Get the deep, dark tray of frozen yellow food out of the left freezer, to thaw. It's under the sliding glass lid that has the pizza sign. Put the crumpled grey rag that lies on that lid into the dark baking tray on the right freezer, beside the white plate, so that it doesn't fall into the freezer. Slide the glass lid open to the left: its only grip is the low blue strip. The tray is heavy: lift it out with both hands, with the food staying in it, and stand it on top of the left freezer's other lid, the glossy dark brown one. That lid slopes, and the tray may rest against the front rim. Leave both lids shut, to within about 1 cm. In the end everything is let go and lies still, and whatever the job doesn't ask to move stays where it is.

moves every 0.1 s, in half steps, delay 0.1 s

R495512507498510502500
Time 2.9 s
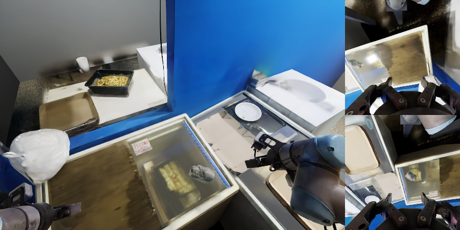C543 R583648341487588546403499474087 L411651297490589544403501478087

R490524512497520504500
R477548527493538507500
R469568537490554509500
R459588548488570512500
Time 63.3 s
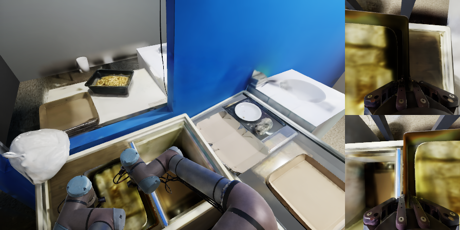C543 R458729351503600508412507453013 L401730318484599504414488451014

R462572461 L462566463
R480568472 L480564476
R491558480 L491552482
R496548485 L496544489
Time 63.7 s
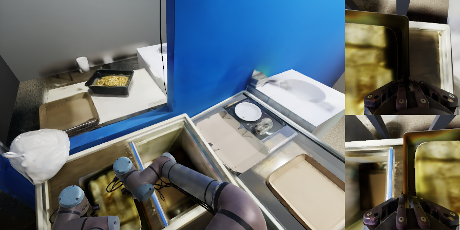C543 R452736346504600508412507453013 L396737313484599504414488451014

R500542488 L499536492
R502538488 L501534492
R502530490 L501526494
R501522492 L501518496
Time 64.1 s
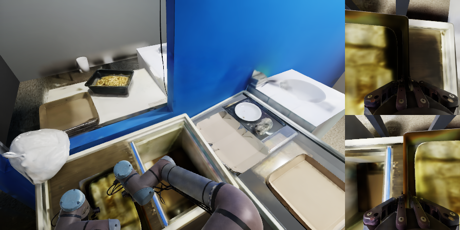C543 R452741344503600508412507453013 L395741312484599505414488451013

R501516494 L500512498
R501510496 L500506500
R501508496 L500504500
R501506496
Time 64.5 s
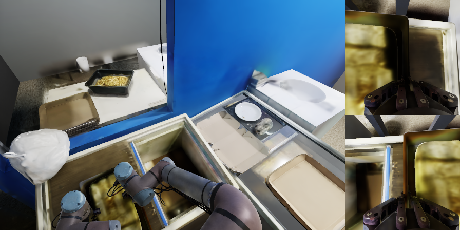C543 R452742344504600508412507453013 L396742311484599504414488451013

R500502498
hold
hold
hold
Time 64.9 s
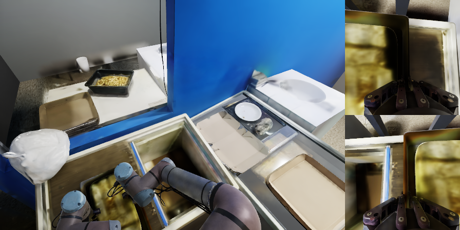C543 R452743344504600507412507453014 L396743311484599504414488451013

hold
R500498500500500500514 L500500502502500500514
R500498500502500500514 L500500502502500500514
R500498502502500500514 L500500502502500500514
R500498502502500502514 L500500500500500500514
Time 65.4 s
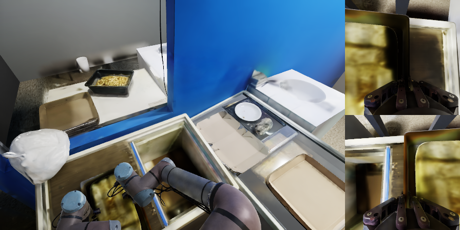C543 R452743343504600507412507453015 L395743312483598505414488451015

R500498500500500502510 L501500496498500500510
L501502496
L501502496
hold
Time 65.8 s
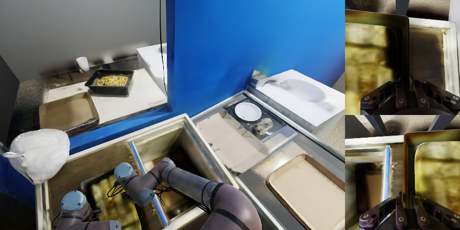C543 R452743344503600508412506453027 L395743311483598505414488451027

hold
hold
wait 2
R498480498 L504478501
R498460498 L509456497
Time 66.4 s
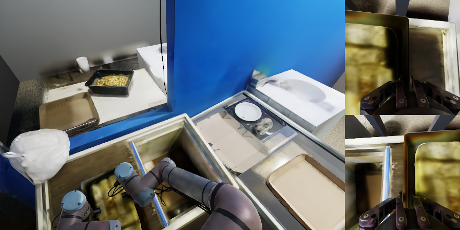C543 R452743343503600507412506453027 L396743311483599504414488451027

R500434502 L511428496502500500540
R503414505 L511404496502500500540
R520428526505500505500 L503384492502500500540
R537444547507498509500 L494368489500500500540
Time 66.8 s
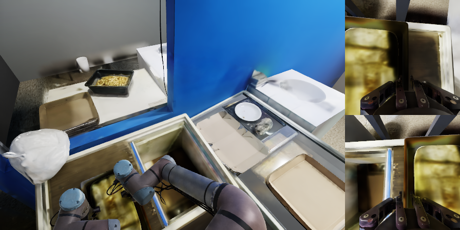C543 R452737343503600507412506453027 L397736311484599504414488451033

R549466567510498514500 L486358485500500500540
R560484577509498516500 L481354483500500500534
R563498584511498516540 L481370483500500500520
R562510586511498516540 L482390485500500500521
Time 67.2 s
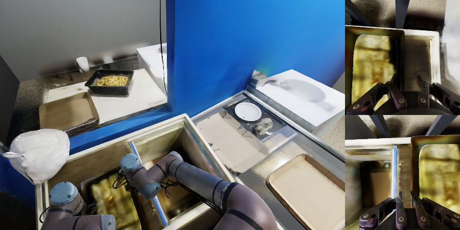C543 R457732350498599510412503452027 L396720310484599504414488451072

R557524581508500512540 L486424487500502500511
R550534574507500509540 L491452492
R542546566503500505540 L495474495
R534558561502500502534 L496486497
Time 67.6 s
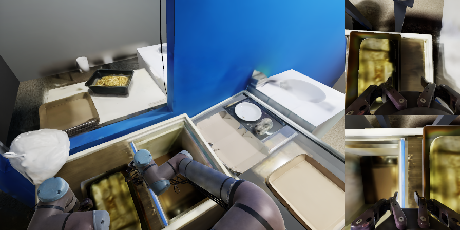C543 R464734360493599514412500452061 L394709308484599504414488451087

R529566558500500500521 L498492500
R525570555500500500521 L498496500
R522566550500500500513
R519560546
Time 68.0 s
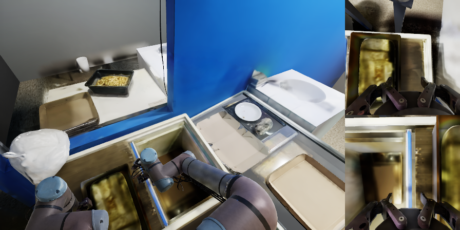C543 R468741367492599514412500452086 L394708308484599504413488452087

R513544533
R508530522
R504518513
R501508506
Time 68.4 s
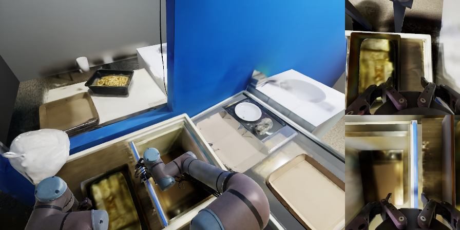C543 R470747371492599514412500452088 L393708308484599504413488452087

R499504504
hold
hold
hold
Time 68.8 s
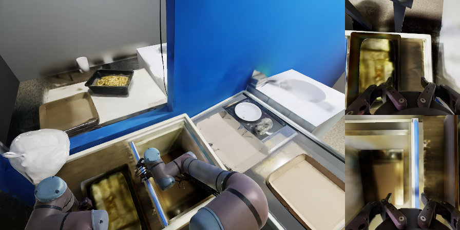C543 R470748372492599514412500452088 L393708308484599504413488452087

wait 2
R498506498
R494514497
R494520497
R496524497
R498526498
R500526498
R501528496
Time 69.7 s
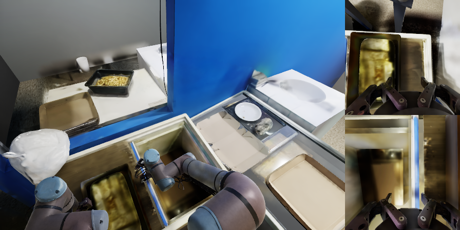C543 R470750372492599515412500452088 L393708308484599504413488451087

R501526496
R501526496
R501524496
R500518498
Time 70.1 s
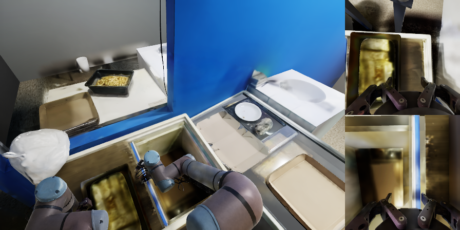C543 R470753372492599515412500452088 L393708308484599504413488451087

R500512498
R504508499
R506506501
R512504502
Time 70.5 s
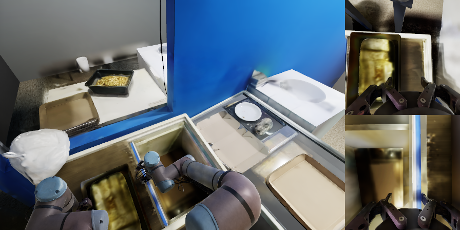C543 R470754372492599515412500452088 L393708308484599504413488452087

R515504505
R521502508
R526502513
R530500513
R532498516
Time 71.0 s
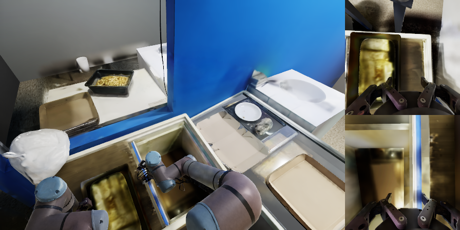C543 R471755373492599514412500452088 L393708308484599504413488452087

R526498513
R519498509
R511490504
R504482501
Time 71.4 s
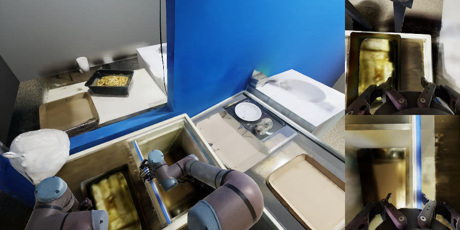C543 R474755374492599514412500452088 L393708308484599504413488452087

R502466500
R502452500
R500446500
R500442500
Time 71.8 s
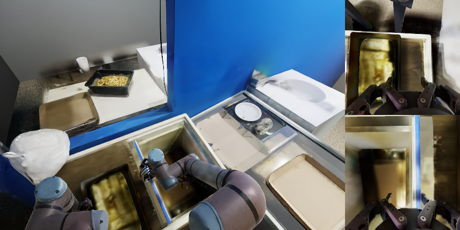C543 R475752374492599514412500452088 L393708308484599504413488452087

R492454486497498508460
R484466473494498513460
R476478459488496520460
R472488449486496524490
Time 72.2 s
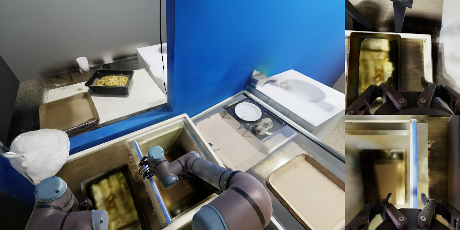C543 R474746373490599513412497452082 L393708308484599504413488452087

R469492444485496526460
R467494442485494528460
R467496442485494528460
R469496444487494526460
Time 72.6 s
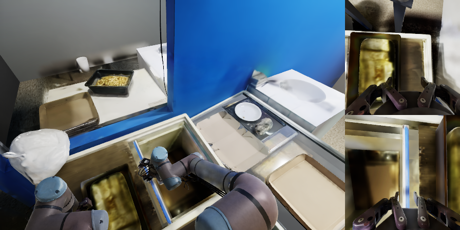C543 R470746367479598507414485451044 L393708308484599504413488452087

R478496460491496519460
R486496473494498513475
R492496485497500508488
R497498491497500504492
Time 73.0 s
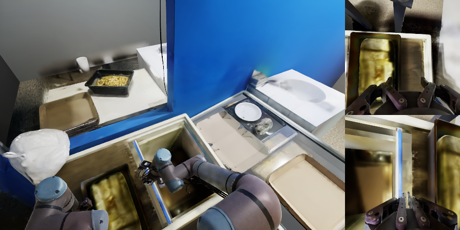C543 R467745362471596502417476450005 L393708308484599504413488452087

R499498496
hold
hold
hold
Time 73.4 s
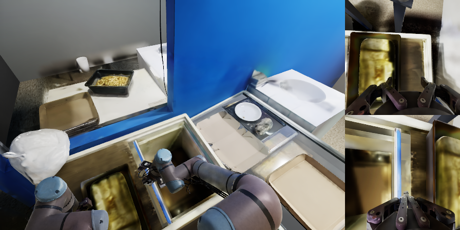C543 R467745361470595501417474450000 L393708308484599504413488452087

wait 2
R500510500
R498520498
R496530497
R496540497
R496538497
R496534497
R498528500
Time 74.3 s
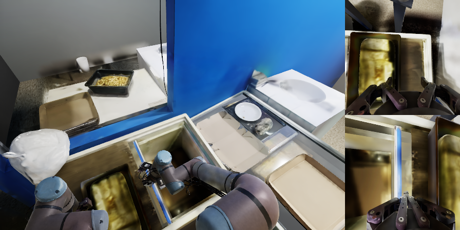C543 R466749361470595501417474450000 L393708308484599504413488452087

R498524500
R500518500
R502512500
R506508503
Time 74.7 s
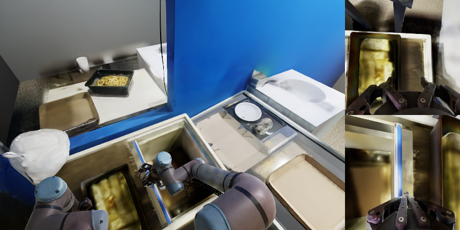C543 R466751361470595501417474450000 L393708308484599504413488452087

R510506504
R517506509
R522504512
R535504520
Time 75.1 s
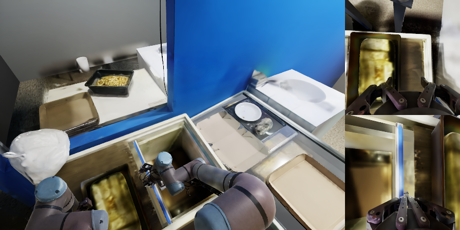C543 R467752361470595501417474450000 L393708308484599504413488452087

R550502527
R578502544
R602502556
R624502568
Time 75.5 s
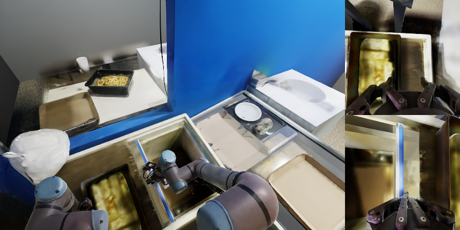C543 R473752364469595501417474450000 L393708308484599504413488452087

R639502576
R649504580
R654504583
R658504584
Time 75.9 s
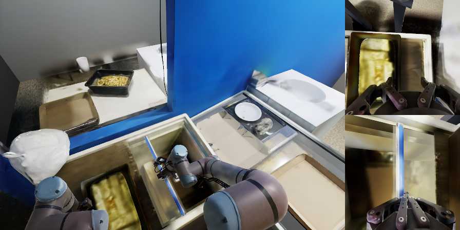C543 R488752373469595501417474450000 L393708308484599504413488452087

R660504584
R660504584
R660504584
R658504584
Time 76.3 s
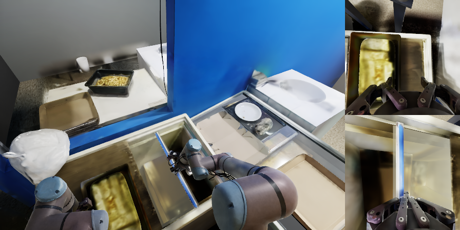C543 R507752383469595501417474450000 L393708308484599504413488452087

R658502586
R658504586
R660504586
R654504583
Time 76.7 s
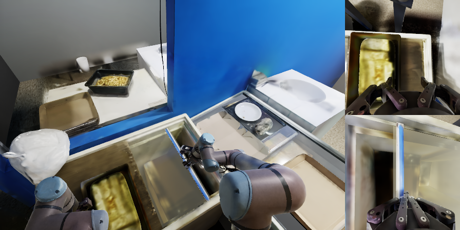C543 R526752393469595501417474450000 L393708308484599504413488452087

R650504582
R630504571
R612504560
R595504551
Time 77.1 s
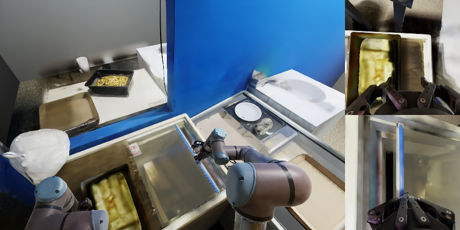C543 R543752403469595501417474450000 L393708308484599504413488452087

R582504544
R567504536
R558504530
R547504524
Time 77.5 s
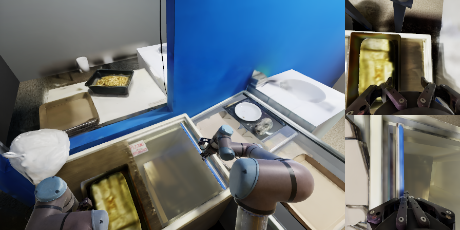C543 R553752408469595501417474450000 L393708308484599504413488452087

R539504521
R528504515
R518504511
R511504506
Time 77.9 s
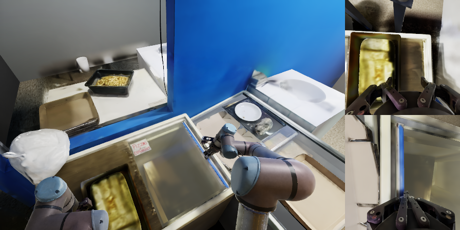C543 R558752410469595501417474450000 L393708308484599504413488452087

R508504503
R504504503
R504504503
R502504502
R502504502
R502504502
R502504500
R502504500
R502504500
R502504500
R502504500
R502504500
R499488496
R495472491
R492446485500500500540
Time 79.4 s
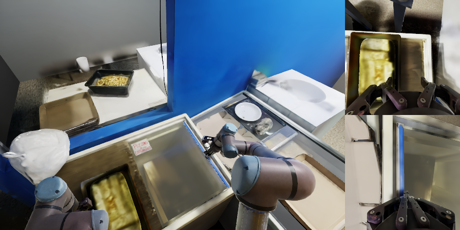C543 R559752411470595501417474450000 L393708308484599504413488452087

R491422480502500500540
R491398472502500500540
R493378468500500500540
R494372466500500500540
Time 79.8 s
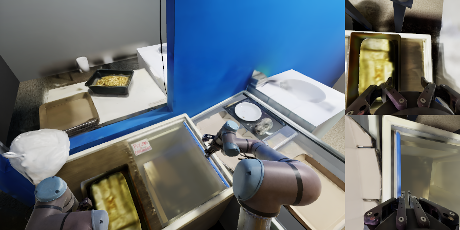C543 R558743409470595501417474450020 L393708308484599504413488452087

R496370467500500500540
R496388473500500500540
R498406477500500500540
R498436486500500500539
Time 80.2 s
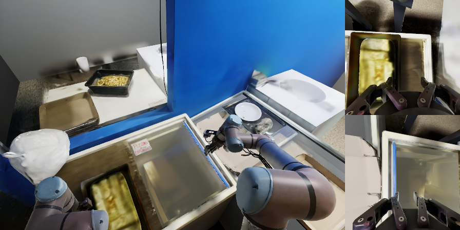C543 R558729405470595501417474451055 L393708308484599504413488452087

R497460491500500500525
R499478496502500500512
R498488498502500500508
R500494500
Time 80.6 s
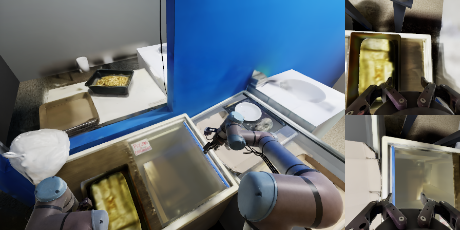C543 R558723403470595501417474451086 L393708308484599504413488452087

hold
hold
hold
hold
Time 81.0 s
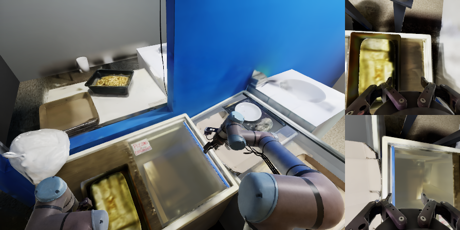C543 R558722403469595502417474450087 L393708308484599504413488452087

hold
hold
hold
hold
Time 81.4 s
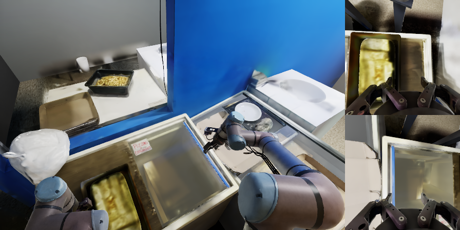C543 R558722403469595502417474450087 L393708308484599504413488452087

hold
hold
hold
hold
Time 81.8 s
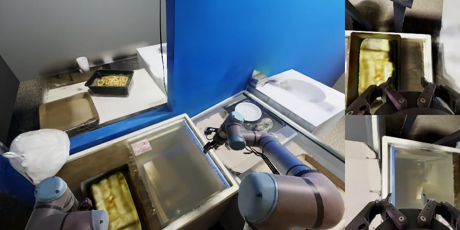C543 R558722403469595502417474450087 L393708308484599504413488452087

hold
hold
hold
hold
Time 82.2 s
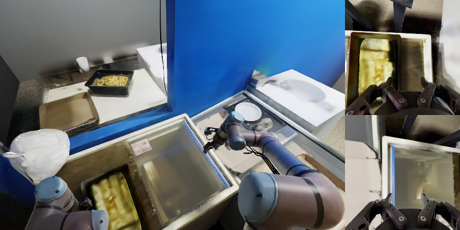C543 R558722403469595502417474450087 L393708308484599504413488452087

done
